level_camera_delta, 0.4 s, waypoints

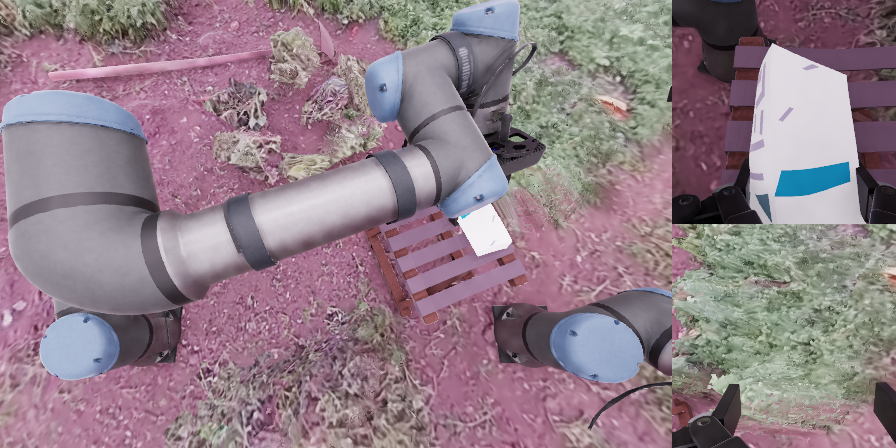R 533 350 289, 0 89 46, 100 1 -2, 88. L 250 508 155, 23 79 -57, -93 1 -36, 65. Camera 760, -1 97 26, 100 1 0

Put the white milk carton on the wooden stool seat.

L499508500500500501523
